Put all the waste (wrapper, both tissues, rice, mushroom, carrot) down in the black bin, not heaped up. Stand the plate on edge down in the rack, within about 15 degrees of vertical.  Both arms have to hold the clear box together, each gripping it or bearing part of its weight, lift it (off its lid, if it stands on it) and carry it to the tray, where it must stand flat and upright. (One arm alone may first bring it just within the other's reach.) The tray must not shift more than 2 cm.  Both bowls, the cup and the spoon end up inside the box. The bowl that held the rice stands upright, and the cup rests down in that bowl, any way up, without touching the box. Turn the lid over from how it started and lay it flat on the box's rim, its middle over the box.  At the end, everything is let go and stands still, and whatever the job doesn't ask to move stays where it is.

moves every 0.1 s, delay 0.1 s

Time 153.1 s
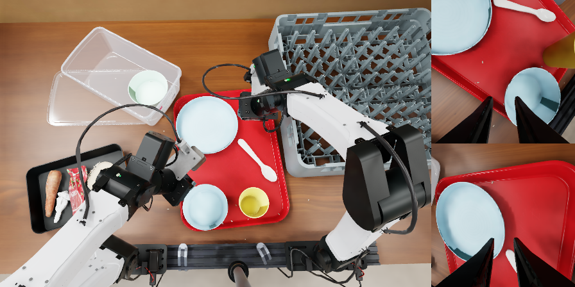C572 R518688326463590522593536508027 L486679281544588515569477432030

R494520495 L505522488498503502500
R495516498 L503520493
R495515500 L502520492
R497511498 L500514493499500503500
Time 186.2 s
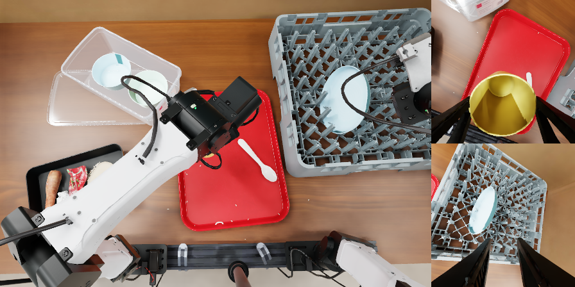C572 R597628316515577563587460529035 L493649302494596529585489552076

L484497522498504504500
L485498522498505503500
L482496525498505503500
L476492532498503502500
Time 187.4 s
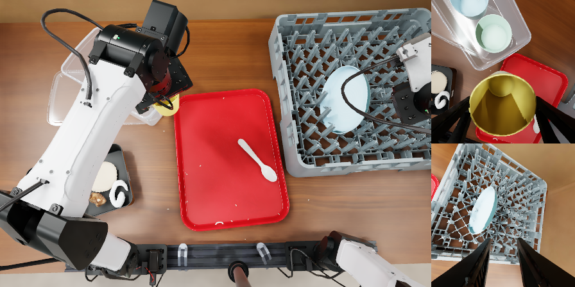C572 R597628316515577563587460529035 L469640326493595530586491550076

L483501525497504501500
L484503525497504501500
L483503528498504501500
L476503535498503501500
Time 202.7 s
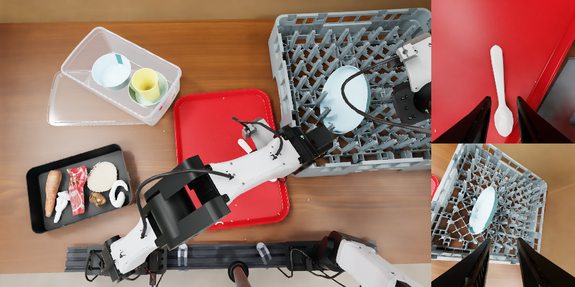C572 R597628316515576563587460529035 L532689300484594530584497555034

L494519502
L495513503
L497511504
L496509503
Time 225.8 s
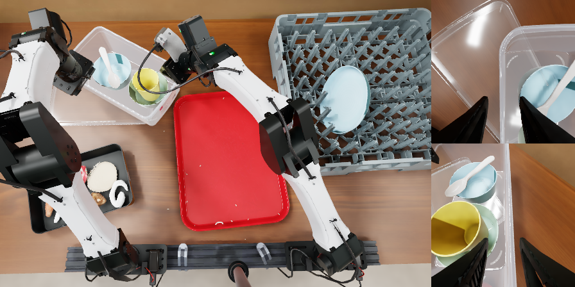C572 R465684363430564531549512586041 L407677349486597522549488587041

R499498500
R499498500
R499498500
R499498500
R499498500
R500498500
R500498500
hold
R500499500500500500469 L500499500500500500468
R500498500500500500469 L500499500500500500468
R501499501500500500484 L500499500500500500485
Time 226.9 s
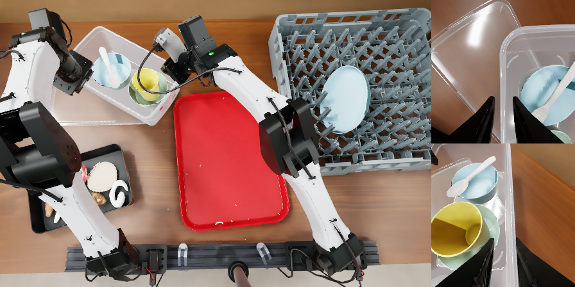C572 R465684363430564532550513586013 L406677348485597521548489587011

L502499501
L502499501
L502499501
R499499499501498500488 L502499501501500500490
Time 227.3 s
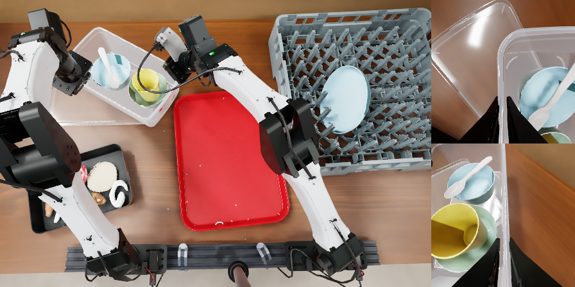C572 R465684363430564532550513586012 L406677348485597521548489587010

R499499499501498500488 L502499501501500500490
R497500496501496500495 L503499503
R497500496501496500495 L503498503
R497500496501496500495 L503498503
R497500496501496500495 L503498503
R497500496501496500495 L503498503
R497500496501496500495 L503498503
R497500496501496500495 L503498503
R497500496501496500495 L503498502
R497500496501497500495 L502498502
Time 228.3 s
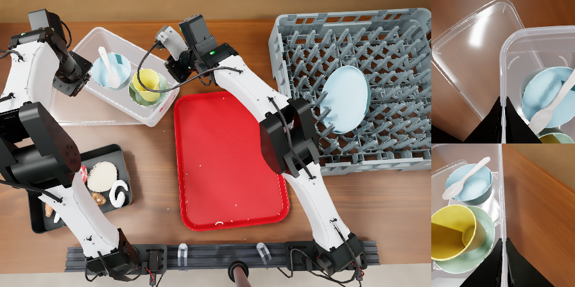C572 R465683364431564533552512585005 L406677348485597520549489587005

R498500497501497500495 L502499502
R498500496500497500495 L502499503
R498500496500497500495 L502499503
R498500497500497500495 L501499503
R498500497501497500495 L501499503
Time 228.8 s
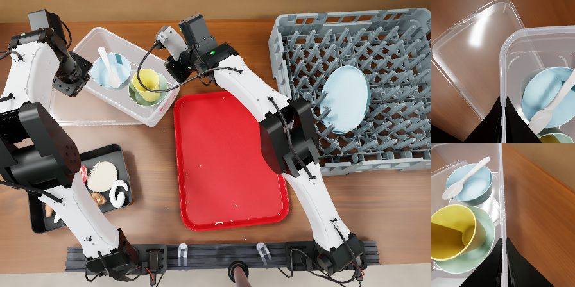C572 R466683364431564533552512585005 L406677347485597521549489587005

R497500497501497500495 L501498503
R497501496500497500495 L501498503
R497500497501497500495 L501498503
R497500497501497500495 L502498503
R497500497501497501495 L501498503
R497500497501497500495 L501498503
R498501497 L501498503
R497500497 L501498503
R497500497 L501498503
R498500497 L501498503
R498500497 L500498503
R497501497 L500498502
R497500497 L500498502
R497500497 L500498502
R496481500503498502495 L499477505505500501496
R495462503505498504495 L497455509509500502496
R495454503505498504495 L497447508509500502496
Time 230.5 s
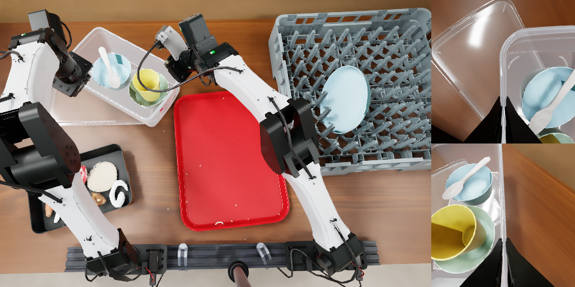C572 R466682364431565532552512585005 L406677347486597520549489587005

R495450503506498504495 L497441508509500503496
R499451496504499504495 L506442508508503503496
R504454490502500503495 L515446506506505502496
R514459480501504502495 L525458499504508501496
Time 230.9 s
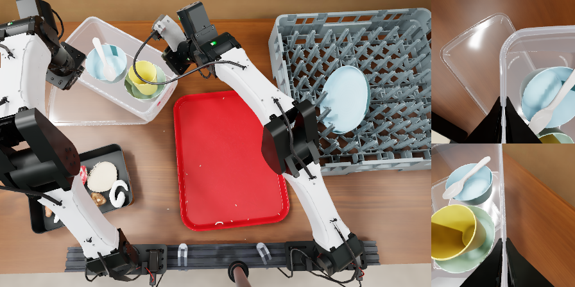C572 R465673364430563533551512585005 L406667347483596521549489587005

R522460474503507502495 L535466496504511500496
R527464468503509502495 L538470493504513499496
R527469463502510502495 L538475489503514499496
R518474470502508502495 L530480492503512499496
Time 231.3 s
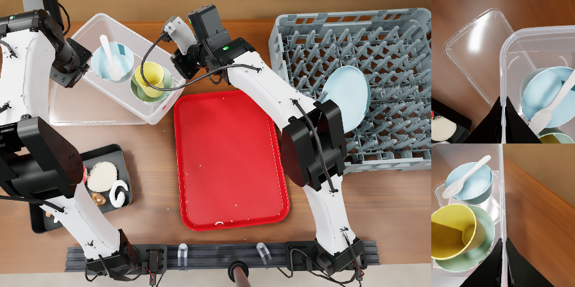C572 R475668357432563539557512581005 L414661345484596523556489582005

R518477470502508501496 L531483493503512498496
R520478468502509502496 L533485492503513499496
R519479469501509502496 L532485492502513498496
R520478468502510502495 L533483492503514499496
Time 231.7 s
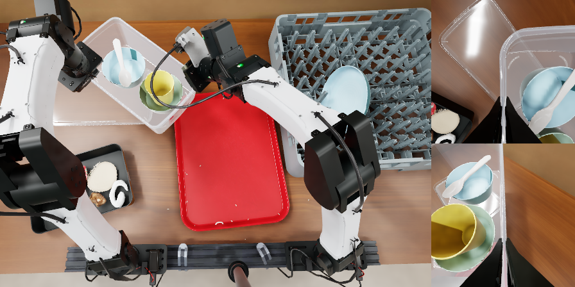C572 R483667348436564543564512576005 L421660342486596524563490577005

R521479466503511502496 L534483491503514499496
R519481468502510502496 L532485491503513498496
R520481468502511502496 L534486492503514498496
R521483466502511502496 L536487491503514498496
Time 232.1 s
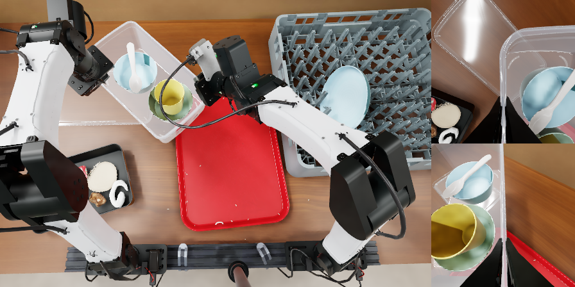C572 R490665340440563549570512570005 L428658339488596526570489571005

R520485468502510503496 L534489491502514499496
R520485468502511503496 L536488491503514499496
R521487466502512503496 L537488490502514499496
R519487468502511503496 L535489489502513498496
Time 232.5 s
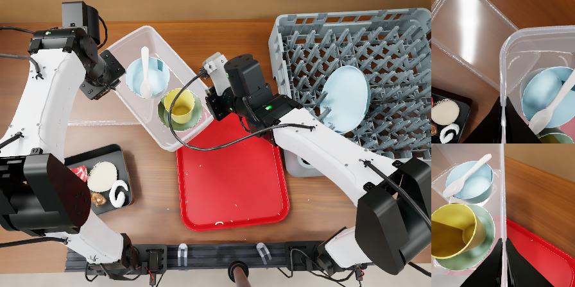C572 R498665330446564554577512563005 L437658336491596527577490563005

R520487468503511503496 L536490489502514498496
R521489467503512503496 L538491487502514498496
R520490470502511503496 L536492489501513498496
R521490470502511503496 L538492489501513498496
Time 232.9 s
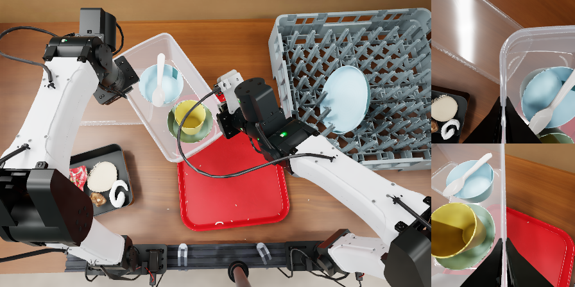C572 R506664321452564560583512555005 L445657333493596528583490555005

R522492468502512503496 L541494487501514498496
R520493470502511503496 L538495487501513497496
R521494469502512503496 L540494486501514497496
R522495468502512504496 L542495486501514497496
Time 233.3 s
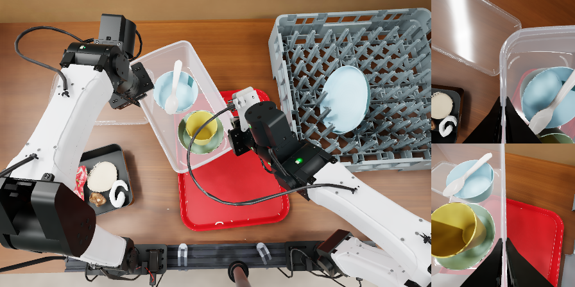C572 R512664312458564564588512546005 L453657330496596528588490546005

R521495471502511504496 L540495486501513497496
R521496471502512504496 L541496486501513497496
R522497469502512504496 L543496484501514497496
R520498472502512504496 L540496486501513497496
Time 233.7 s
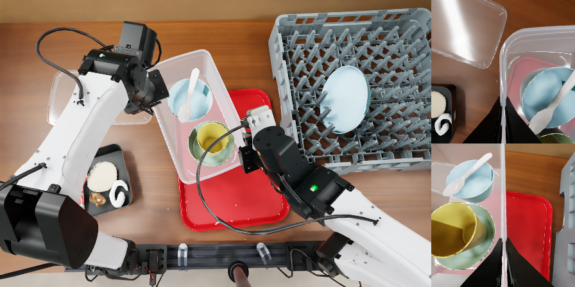C572 R520665301465564568593512536005 L464658326499596528593490536005

R521499472503512504496 L542497485501513497496
R521501470502512504496 L543498484501514497496
R518500477502510504496 L537498485500512497496
R517502478502510504496 L537500486500512498496
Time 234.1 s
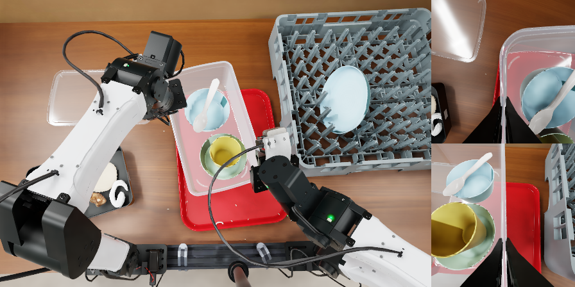C572 R528666292473564572596511526005 L474659323503596528596490525005

R517505476502511505496 L539504485499512498496
R519509474502511505496 L541513483498513498496
R516510479502510505496 L537519485496512499496
R510508486502508505496 L529518488496509499496
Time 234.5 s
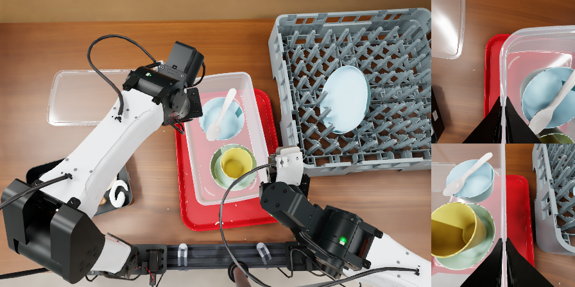C572 R533669284480564574598511517005 L483662320505596528598490516005

R506511493502506503496 L522519491496507499496
R503514497501504501496 L516519492496506499496
R502515499501503501496 L514519493496505499496
R501512500502503501496 L513516493496504499496
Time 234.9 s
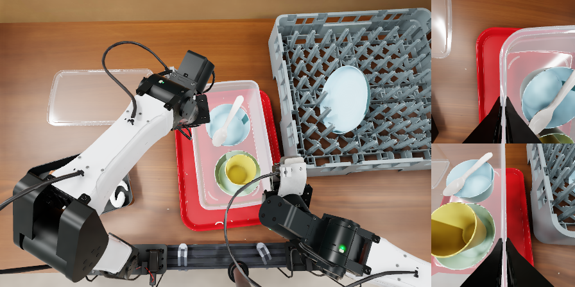C572 R535673282482565574598512514005 L486666319506596528599490513005

R501510500502502501496 L510514494497503499496
R502508501502502500496 L508512495497502499496
R502507501502502501496 L506511496497501499496
R502506501502502501496 L504510498497501499496
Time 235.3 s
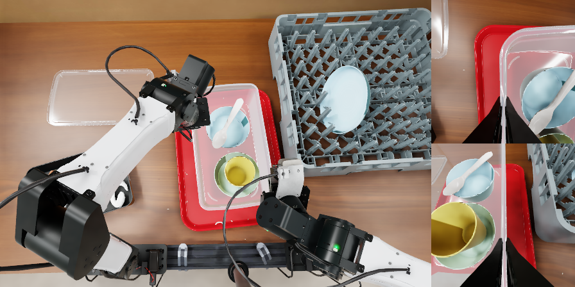C572 R534676281482565574598512513005 L486669319506596528599490513005

R502507501503502501496 L502511498497500499496
R502506502503502501496 L501510499497500499496
R502504501502502501496 L502509499496500499496
R503502501502502501496 L503507498496500498496
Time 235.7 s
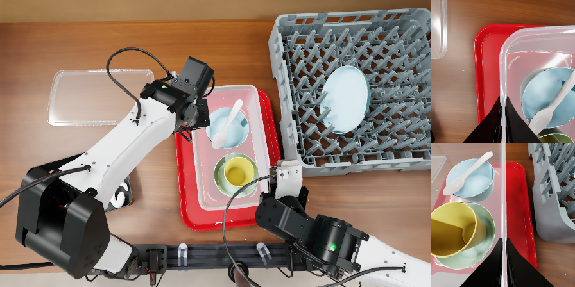C572 R534677281482565574598512513005 L485670319506596528599491513005

R503501501503502501496 L503506498497500498496
R503501502503502501496 L504505498497500498496
R503501502503502501496 L504505498497500498496
R503501502503502500496 L504505498497500498496
R503500502503502500496 L504505498497500498496
R503500502503502501496 L504505498497500498496
R503500502503502501496 L504505498497500498496
R503500502503502500496 L504505498497500498496
R503500502503502500496 L504505498497500498496
R503500502503502501496 L504504498497500498496
R503499502503502501496 L503502498
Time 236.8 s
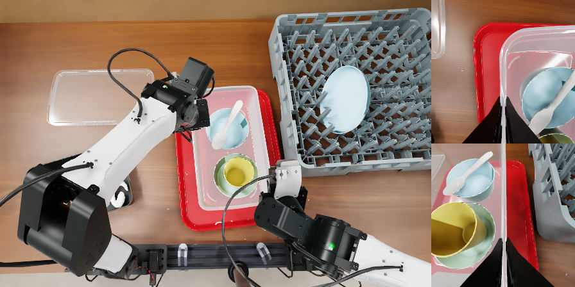C572 R534678281482566573598512513005 L485671320506596526599491512005

R504498502504502500496 L503501498
R504498502504502500496 L503500498
R503498502504502500496 L504500498
R504498502504502500496 L504500498
R503498502504502500496 L503500498
R503498503504502500496 L503500498
R503498503504502501496 L503500498
R503498502504502501496 L503500498
R504498503504502500496 L503500498
R504498503504502500496 L503500498
R504498503504502500496 L503500498
R504498503504502500496 L503500498
R503503503504502500496 L503505499
R503507503504502500496 L503508499
R503506502503501500496 L503508499
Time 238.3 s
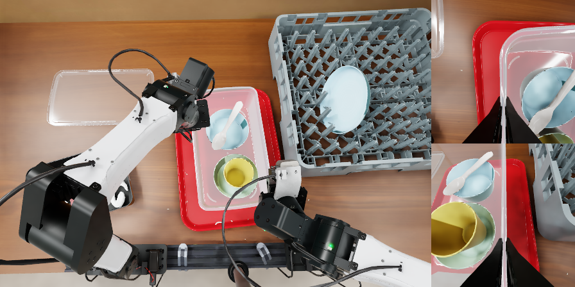C572 R534680281482566573598512513005 L485672320506597525599491512005

R503505502503501500496 L503509498
R503506502503501500496 L502509498
R502507502503501500496 L502510498
R502507502503501500496 L502510498
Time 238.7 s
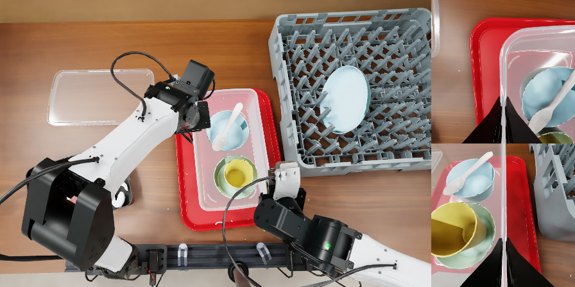C572 R534682281482566573598512513005 L486675319506597525599491512005

R502507502503501500496 L501510498
R503506502503501500496 L501509499
R503507502503501499496 L501508498
R504507501503501499496 L502507499
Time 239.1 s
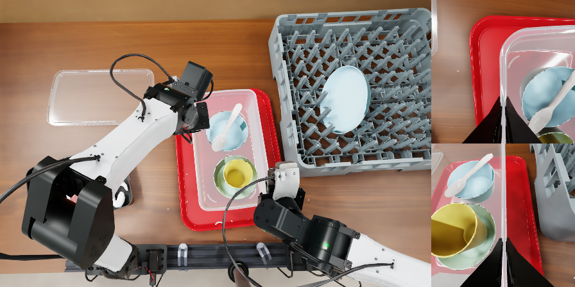C572 R534682281482565574598513513005 L485676320507597525599490513005

R504507501502501499538 L502507498500499500538
R504507501502501499538 L502507498500499500538
R507505501502503498524 L498507496499501503523
R509504502502505499500 L493508497500502506500
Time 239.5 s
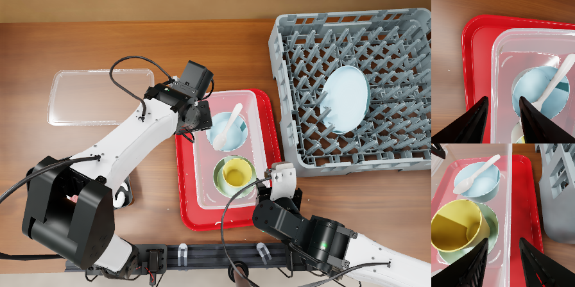C572 R532683281479565573598512517041 L488676320513596524597483516041

R510503502502506500500 L491508498501503508500
R510503503502506500500 L489508499501503509500
R510504503502506500500 L489508499502503509500
R510504503502506500500 L489508499502504509500
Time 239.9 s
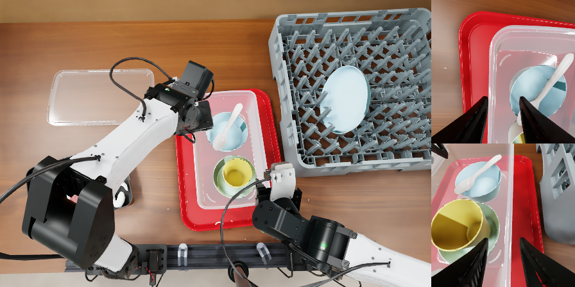C572 R532683281479565573598512517041 L489676319514596524597482517041

R511504503502506500500 L489507499502504509500
R511504503502506500500 L488508498501504509500
R511504503502507501500 L488508498501504509500
R511504503501507501500 L488508499501504509500
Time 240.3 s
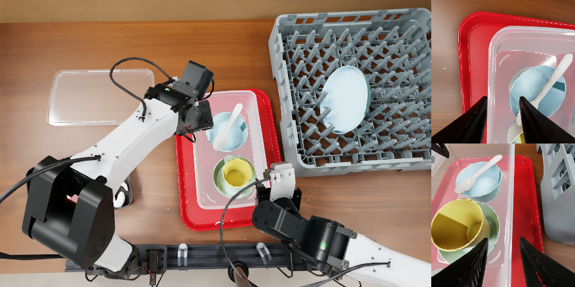C572 R532683281479565573598512518041 L489676320514596524597481517041

R511504503501507501500 L487508499502504510500
R511504503501507501500 L487508499502504510500
R511504503501507501500 L487508499502504510500
R511504503501507501500 L487508499502504510500
R510504502501506500500 L487508499502504510500
R509504501501505500500 L487508499502504510500
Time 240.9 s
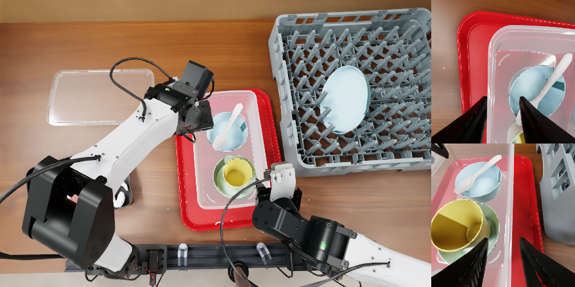C572 R532683281480564574598512516041 L489676319515596524597481517041

R507503501501504500500 L488507499501503509500
R507504501501503499500 L490505500502502508500
R507504501501503498500 L492503501501501506500
R507503501501502498500 L493502500501501505500
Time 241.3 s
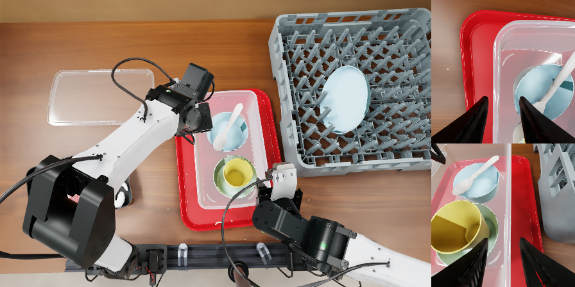C572 R532683281480564574598514515041 L488677319511596524598485514041

R507503501501502498500 L493502501501501504500
R507503501501502498500 L493502501501500504500
R507504501501502498500 L493502501501500504500
R507503501501502498500 L493501501501500504500
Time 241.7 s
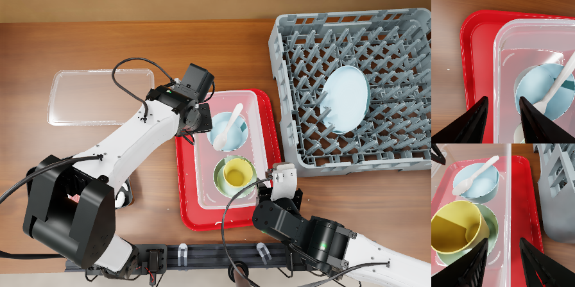C572 R532683281480564574598514515041 L488677319511596524598485514041

R507503501501502498500 L493502501501500504500
R507503501501502498500 L494487503504502503500
R507504500501502497500 L495472505506503502500
R507504500500502497500 L496457508509504501500
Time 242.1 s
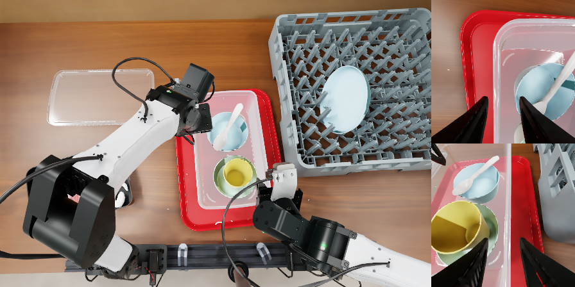C572 R532683281480564574598514515042 L487677318510597522598487512041

R507503501501502498500 L497452512511504499500
R507503501501502498500 L489448518512509500500
R507503501501502498500 L478451517509513502500
R507504501501502497500 L473455518508515503500
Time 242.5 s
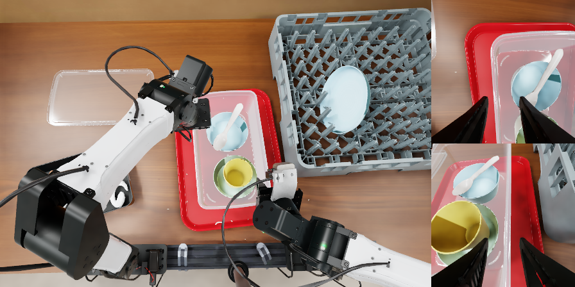C572 R532683281480564574598514515042 L486667320512596526599486504041

R507504501501502497500 L466463520509519503500
R507503501501502498500 L462470519510522503500
R507502501501502498500 L467477514509520503500
R507488503502504500500 L470484509507519503500
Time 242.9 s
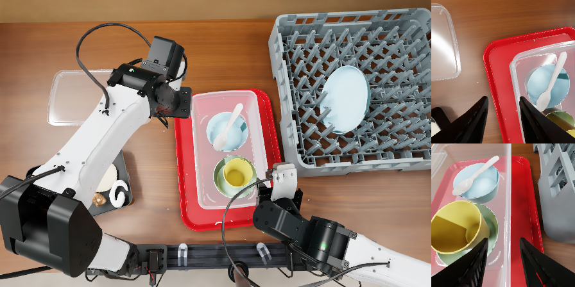C572 R532683281480564574598514515042 L474662326514595528599489488041

R508474505503505502500 L473491506505519503500
R505458509504506506500 L469496506504519503500
R499456512505506508500 L474498503503516503500
R501449516505506509500 L474502502503516503488
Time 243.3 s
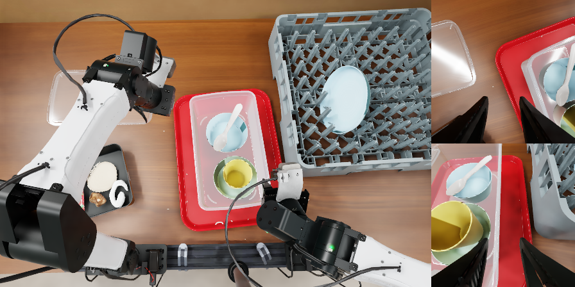C572 R536679281483565574599512512042 L466662329516594529596492472041

R508448517503507505500 L473507501502517503488
R512444519503506504500 L469510502502517503494
R507451517504504504500 L475509502501515502500
R512455517502503502500 L476509502502516502500
